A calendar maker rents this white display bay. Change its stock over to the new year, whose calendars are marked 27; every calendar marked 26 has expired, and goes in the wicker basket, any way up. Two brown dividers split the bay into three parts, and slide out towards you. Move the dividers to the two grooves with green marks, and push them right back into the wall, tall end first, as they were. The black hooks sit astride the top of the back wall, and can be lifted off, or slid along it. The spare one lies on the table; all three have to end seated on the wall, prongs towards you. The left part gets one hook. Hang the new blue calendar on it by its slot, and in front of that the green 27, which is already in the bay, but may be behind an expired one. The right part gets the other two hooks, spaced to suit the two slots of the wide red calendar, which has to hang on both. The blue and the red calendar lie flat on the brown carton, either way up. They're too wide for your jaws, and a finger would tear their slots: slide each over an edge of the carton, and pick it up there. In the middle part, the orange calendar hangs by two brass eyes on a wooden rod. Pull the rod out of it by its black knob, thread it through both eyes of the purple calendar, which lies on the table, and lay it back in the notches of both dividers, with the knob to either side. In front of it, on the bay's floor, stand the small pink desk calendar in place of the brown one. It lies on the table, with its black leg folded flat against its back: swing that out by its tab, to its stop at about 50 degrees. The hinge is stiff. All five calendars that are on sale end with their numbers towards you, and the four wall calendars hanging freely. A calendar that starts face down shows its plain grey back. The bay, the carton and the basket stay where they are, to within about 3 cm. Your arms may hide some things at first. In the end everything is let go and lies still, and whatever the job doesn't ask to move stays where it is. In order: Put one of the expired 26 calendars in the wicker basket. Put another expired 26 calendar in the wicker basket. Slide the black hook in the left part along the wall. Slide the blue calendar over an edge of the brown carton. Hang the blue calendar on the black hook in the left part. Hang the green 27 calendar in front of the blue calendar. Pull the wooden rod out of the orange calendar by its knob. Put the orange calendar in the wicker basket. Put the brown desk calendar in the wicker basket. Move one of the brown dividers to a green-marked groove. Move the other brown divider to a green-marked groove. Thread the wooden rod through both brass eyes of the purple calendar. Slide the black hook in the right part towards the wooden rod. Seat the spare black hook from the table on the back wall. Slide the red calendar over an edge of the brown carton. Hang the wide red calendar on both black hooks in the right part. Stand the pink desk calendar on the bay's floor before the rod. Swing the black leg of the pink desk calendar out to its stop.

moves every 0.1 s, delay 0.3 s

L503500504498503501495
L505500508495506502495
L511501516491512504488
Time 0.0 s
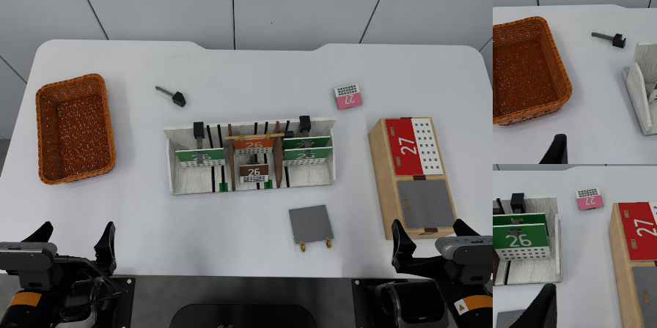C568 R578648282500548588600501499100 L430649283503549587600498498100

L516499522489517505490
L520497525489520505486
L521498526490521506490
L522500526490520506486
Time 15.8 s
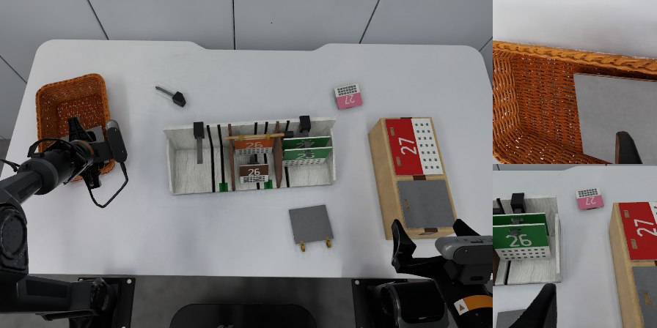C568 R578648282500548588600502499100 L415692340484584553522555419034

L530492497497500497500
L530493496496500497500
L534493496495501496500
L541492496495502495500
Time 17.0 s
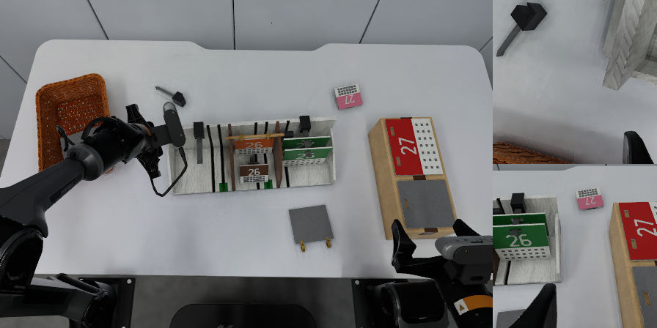C568 R578648282500548588600502499100 L451685340502590544530541414026

L532498492493504496500
L532498491493505496495
L535497491493505495495
L542496491493506494500
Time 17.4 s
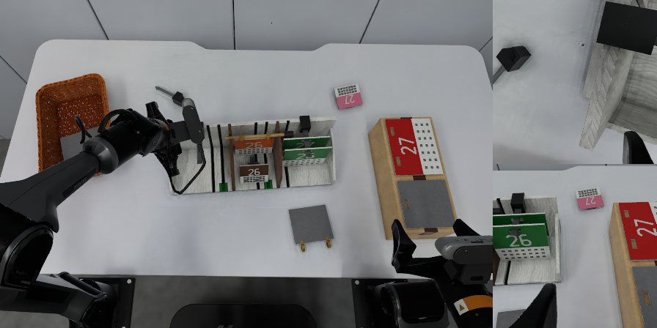C568 R578648282500548588600502499100 L463683339509592539529535411026

L533497491494505496500
L533497492494506496500
L536497492493507495500
L543496492493508494500
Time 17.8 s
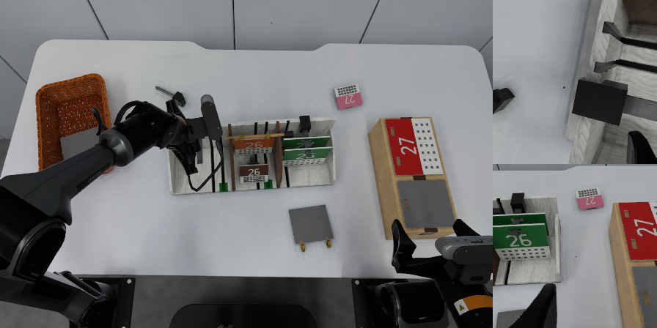C568 R578648282500548588600502499100 L475682339517593534527528408021

L533497491494507496500
L533498491494507495500
L536498492493507494500
L543497492493509493500
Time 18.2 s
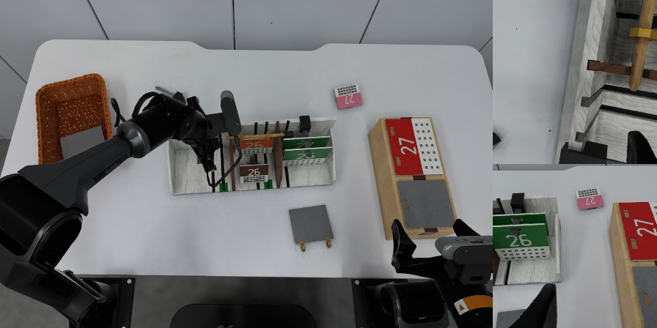C568 R578648282500548588600502499100 L487680338526593528524522405021

L534497491495507495495
L534498490495508495500
L538498491494508494500
L544498491494509493500
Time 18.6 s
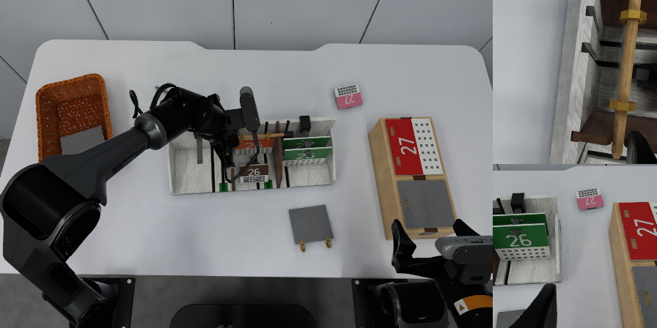C568 R578648282500548588600502499100 L499680338534591522520516403019

L534499490495508495500
L531500488495507495500
L529501488496507496500
L529501488496507496500
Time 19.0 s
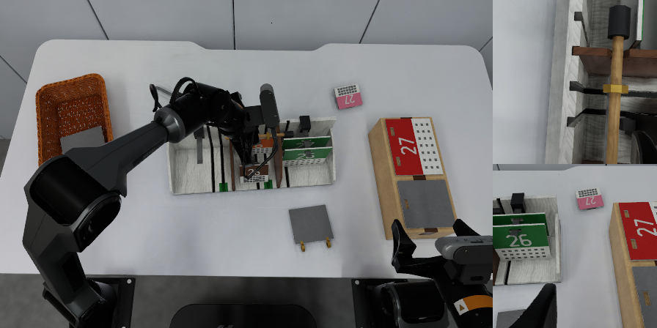C568 R578648282500548588600502499100 L511679338542589516515510402017

L526501488496507496500
L522501489496506497500
L517500489497506498500
L512502490497505499500
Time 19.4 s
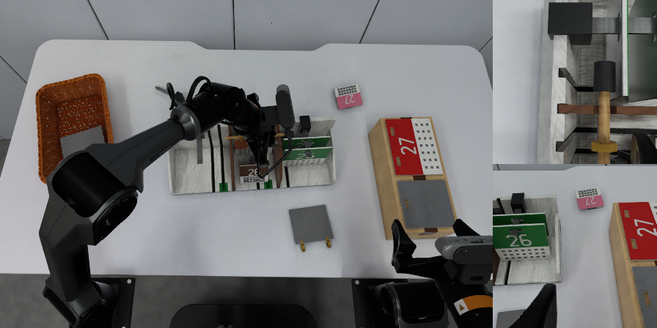C568 R578648282500548588600502499100 L519680338548587512511507401017

L509504490498504500500
L508505491498503500500
L509506491498503500500
L509505492499503500500
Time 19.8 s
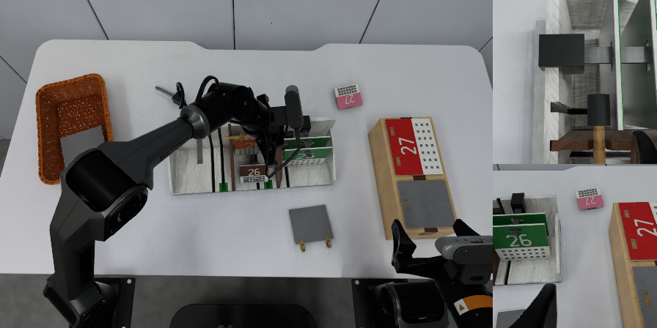C568 R578648282500548588600502499100 L523681337550586509509505401017

L508504493499503500500
L507501494
L506499495
L505498495
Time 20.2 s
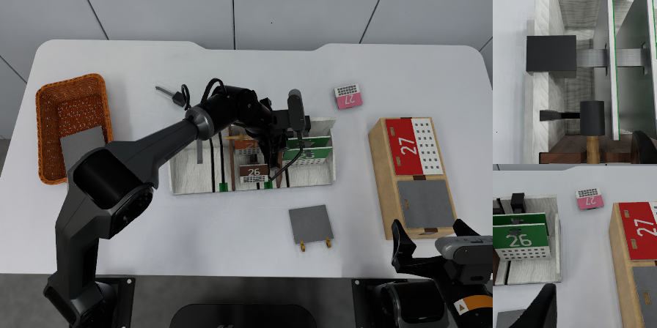C568 R578648282500548588600502499100 L525684336550587507508504400017

L504497494
L504497494
L504497494
L503498495
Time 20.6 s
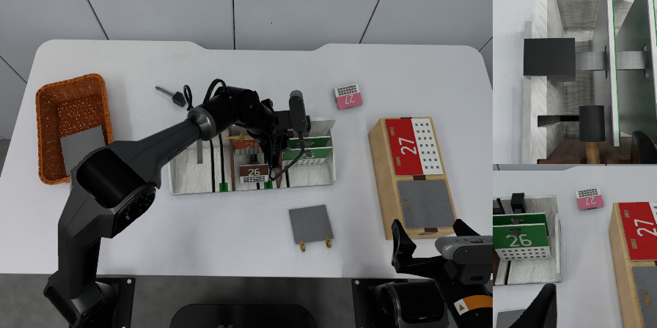C568 R578648282500548588600502499100 L525684336550586507508504400017

L501498497
L500498498
L500499498
L500499498
hold
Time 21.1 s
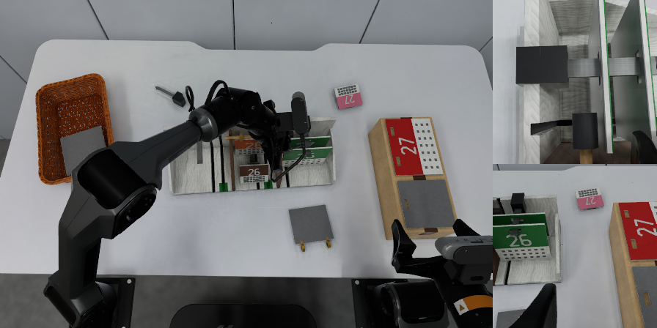C568 R578648282500548588600502499100 L526684335550586507506504400017

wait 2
L500499500
L501501500
L502503500
L504504500
L505506499
L505509499
L506514500
L507516502
L506513503
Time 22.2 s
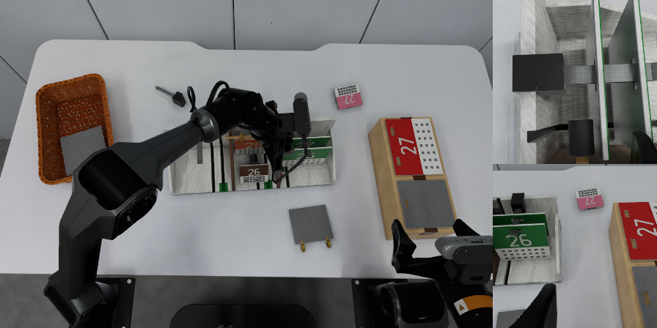C568 R578648282500548588600502499100 L527684334550586506505504400017

L506512504
L506511504
L506512504
L506512504
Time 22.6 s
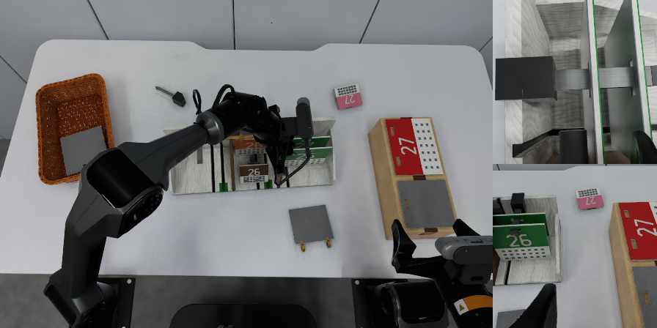C568 R578648282500548588600502499100 L529687334550587505505503400017

L506512504
L506512505
L504509504
L503507504
